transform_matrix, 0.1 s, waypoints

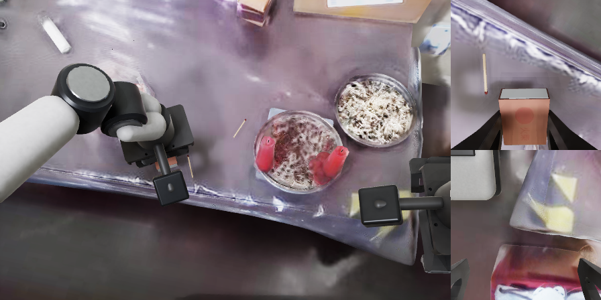R 298 -174 158, -1 1 -100, 100 0 -1, 89. L 433 188 44, 0 0 -100, -32 95 -1, 34. Camera 182 84 739, 35 0 -94, 1 -100 0
right matrix: -0.003 1.000 -0.011 0.298 1.000 0.003 0.005 -0.174 0.005 -0.011 -1.000 0.158; gripper: 0.089
left matrix: -0.947 -0.321 0.003 0.433 -0.321 0.947 -0.004 0.188 -0.002 -0.005 -1.000 0.044; gripper: 0.034

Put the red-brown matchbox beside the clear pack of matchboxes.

right matrix: -0.004 1.000 -0.011 0.298 1.000 0.004 0.006 -0.173 0.006 -0.011 -1.000 0.158
left matrix: -0.941 -0.338 0.001 0.437 -0.338 0.941 0.001 0.200 -0.001 0.001 -1.000 0.038; gripper: 0.029
